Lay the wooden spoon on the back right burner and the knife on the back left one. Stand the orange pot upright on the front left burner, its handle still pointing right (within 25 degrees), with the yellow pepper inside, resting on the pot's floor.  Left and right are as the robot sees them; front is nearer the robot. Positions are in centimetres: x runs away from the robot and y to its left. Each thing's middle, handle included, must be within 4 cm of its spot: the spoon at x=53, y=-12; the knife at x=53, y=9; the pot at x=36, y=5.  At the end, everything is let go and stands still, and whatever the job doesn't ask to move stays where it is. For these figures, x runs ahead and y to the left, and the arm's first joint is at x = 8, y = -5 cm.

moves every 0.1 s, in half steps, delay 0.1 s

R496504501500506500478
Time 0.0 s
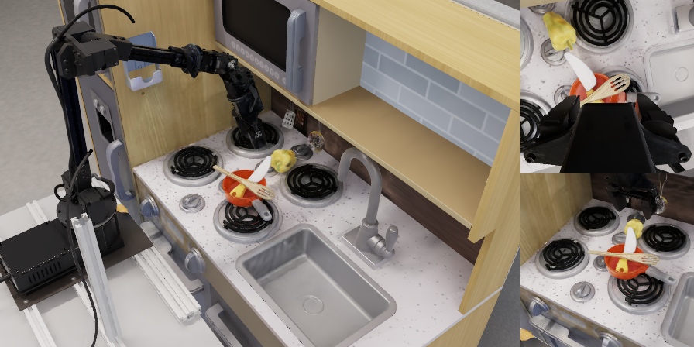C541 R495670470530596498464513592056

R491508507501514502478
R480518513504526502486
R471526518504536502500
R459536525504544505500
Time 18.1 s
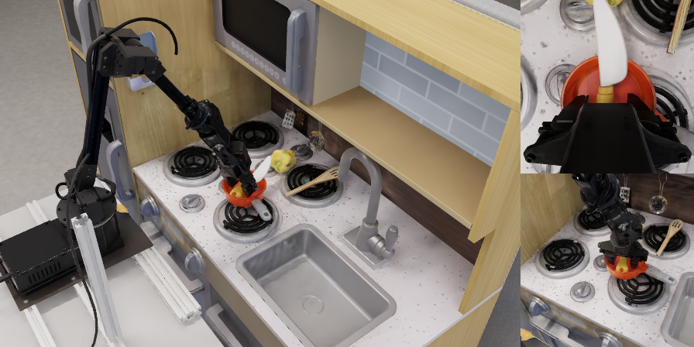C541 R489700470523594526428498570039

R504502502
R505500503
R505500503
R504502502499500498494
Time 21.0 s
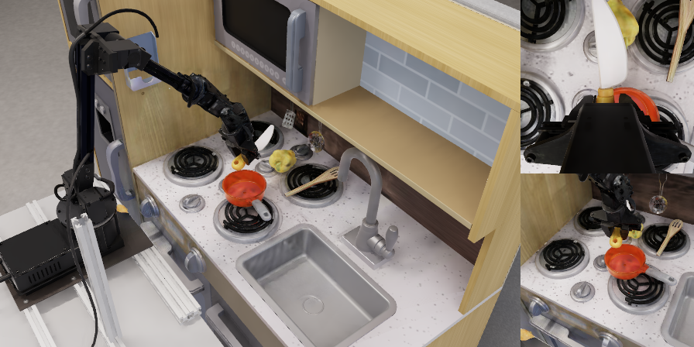C541 R491688482525593526429499571023

R487526610498490501490
R486528608497492502490
R489528596495494504490
R490530584495494504490
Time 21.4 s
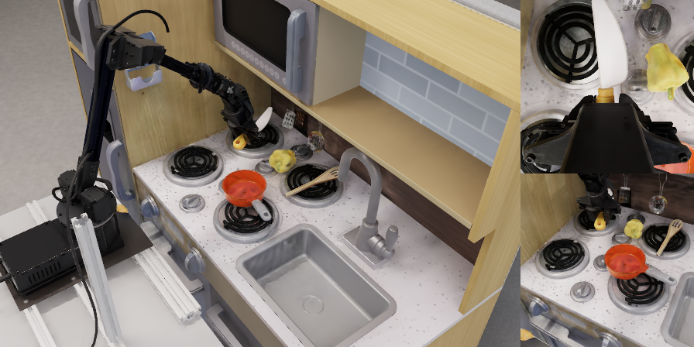C541 R490692503524593527427499568023

R496534559492496506490
R501540543487496510490
R505538522486498511490
R507536512487500510490
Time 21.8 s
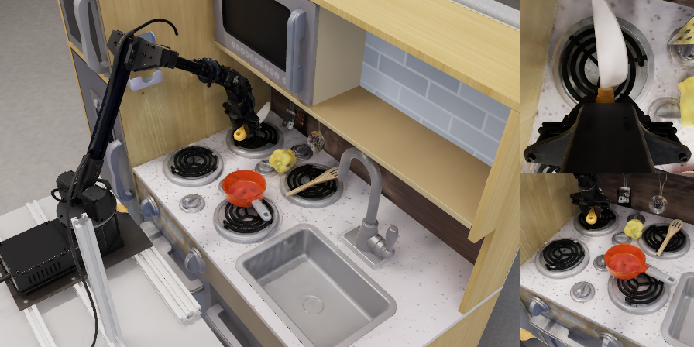C541 R490697514519596523425499566023

R505530506488500507490
R507526505489500506490
R505520503492500506490
R504516502494500505490
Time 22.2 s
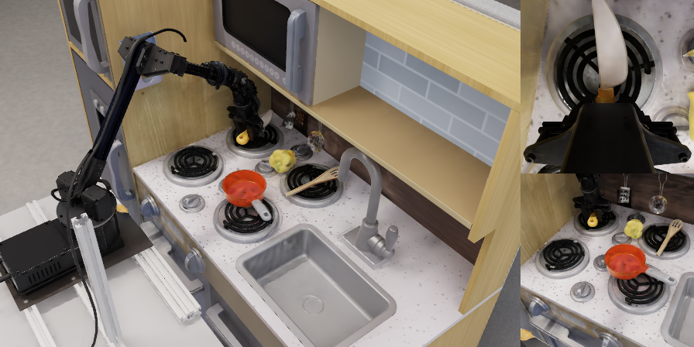C541 R491701516514598516425500566023

R502512499
R500508497
R499506496498502501515
R500504497500500500515
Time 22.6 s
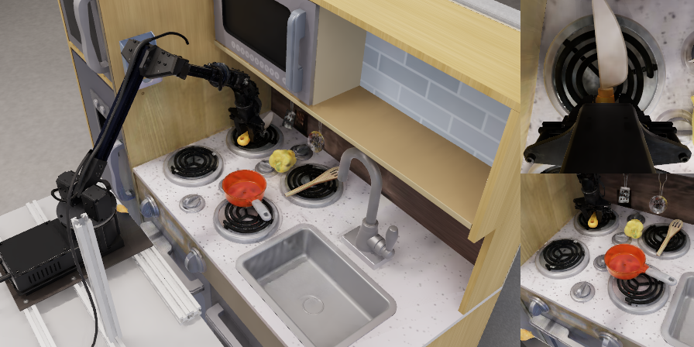C541 R491703517512598514425500566025

R500504497500500500511
R502504496
R500504497
R500504497
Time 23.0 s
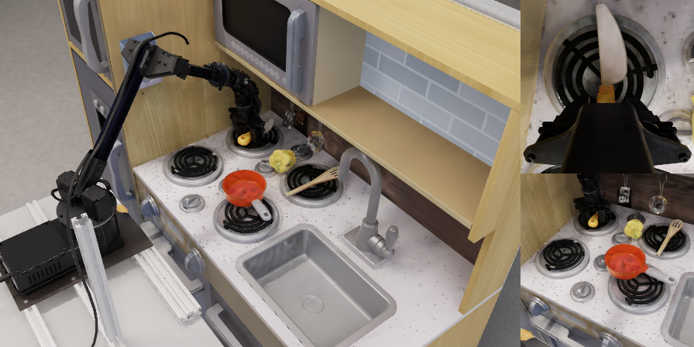C541 R491703517512598514425500566036

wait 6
R494484492506502495500
R489466486513500490500
R485446461516492488507
R488432446517484486507
R501446418504468492505
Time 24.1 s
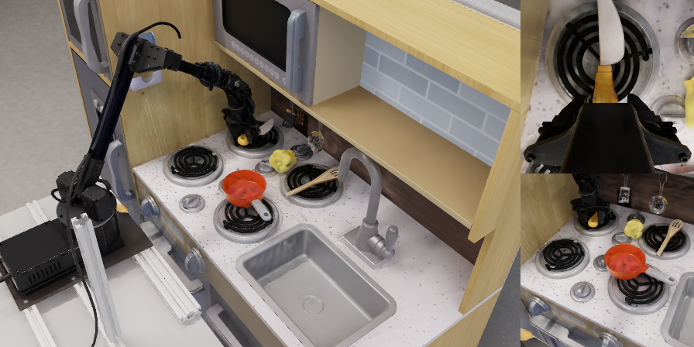C541 R488698511517596520421501562040

R513466398492454499500
R526480382485454504500
R528482378482456504500
R524484379482456504500
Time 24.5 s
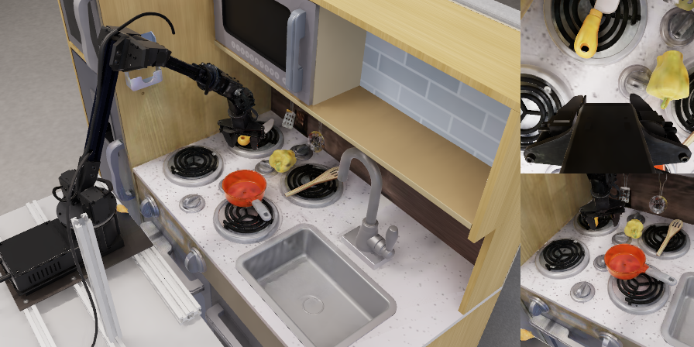C541 R490692492511597520404505529043

R521486381484456505500
R521486381484454505500
R520486380482452504500
R519486388484458502500
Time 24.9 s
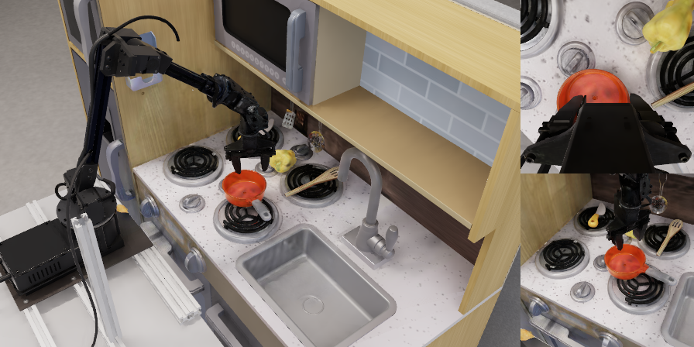C541 R494690469503599510401504490043

R516488401486464501500
R511490430488476502500
R506492452494486502500
R501496476497492502500
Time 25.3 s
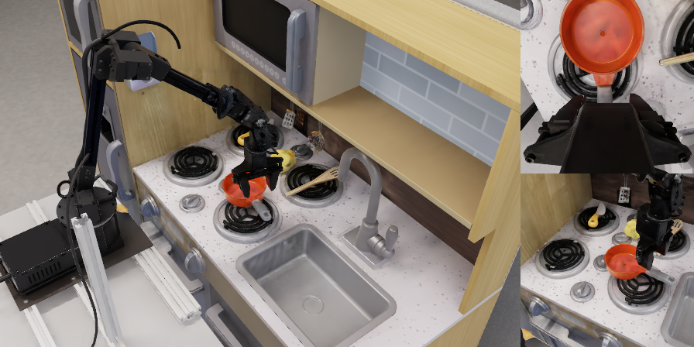C541 R497688452501600501406501466043

R500498487
R498498494
R498498497
R498498497
R499498498
R498498497
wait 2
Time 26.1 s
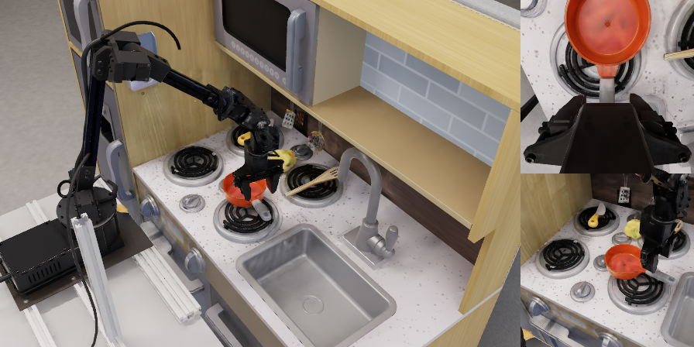C541 R497688450500600500407500464043

hold
hold
R501520502
R501542504502502499500
R500546503
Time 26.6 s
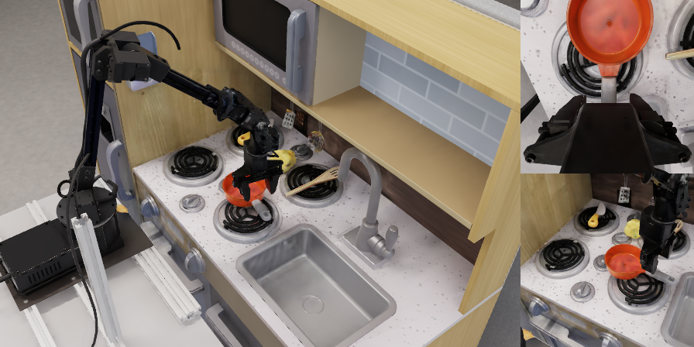C541 R497689450500600500407500464043

R496544501
R498534501
R498528501
R500522503
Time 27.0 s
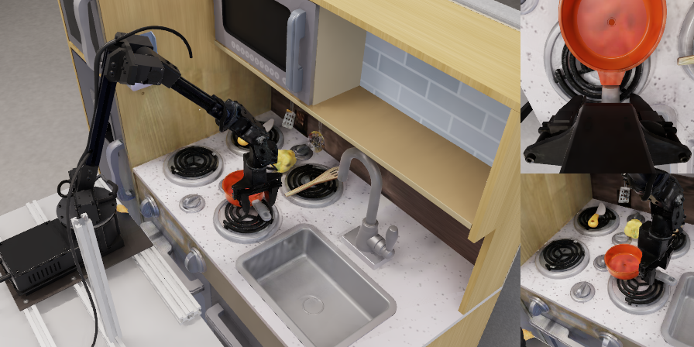C541 R496696450499600499407499464043

R498520501
R501512502
R500508503
R500506503503502500494
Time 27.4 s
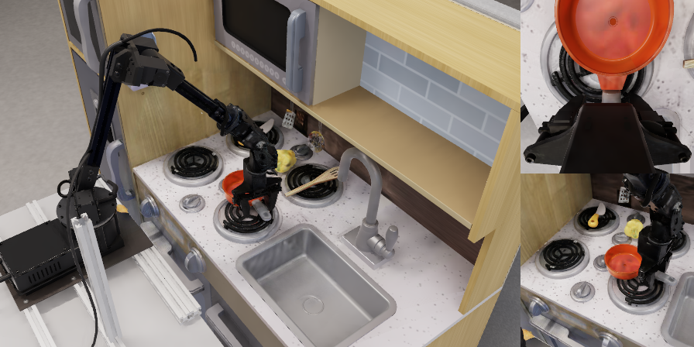C541 R496698449499600499407499464043

R501504504503502500494
R502504503503502500489
R500504503502502499489
R501502502502502499489
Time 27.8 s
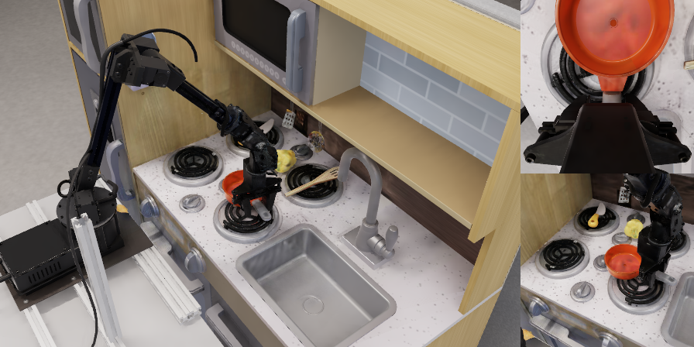C541 R496699450499600500407499464033

R501500502500500500489
R498500501500500500489
R498502501500500500489
R500500500500500500490
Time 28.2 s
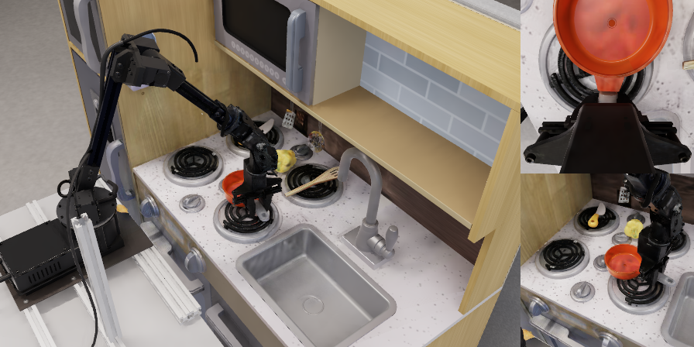C541 R496699450499600500407499464019

R500500500500500500494
R501500502500500500494
R503476500500502500494
R507454499499502498504
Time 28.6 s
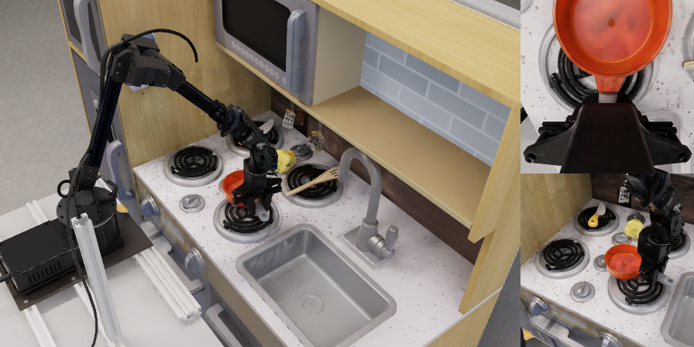C541 R496699450499600500407499464019

R510446503
R510444503
R511462501501498494500
R511480501
